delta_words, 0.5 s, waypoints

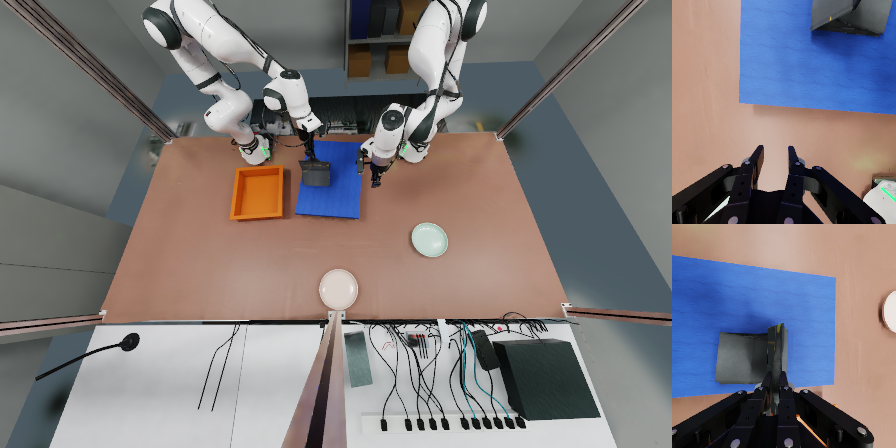R -131 770 638, 11 97 -22, -5 -22 -97, 12. L 167 785 500, -1 100 0, 3 0 100, 35. Camera 1051, -2 94 34, 100 2 0

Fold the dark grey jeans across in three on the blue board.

R right 2 down 31 away 72 tipnear 15 cw 1 close 12 L right 1 down 1 away 2 tipaway 0 open 1
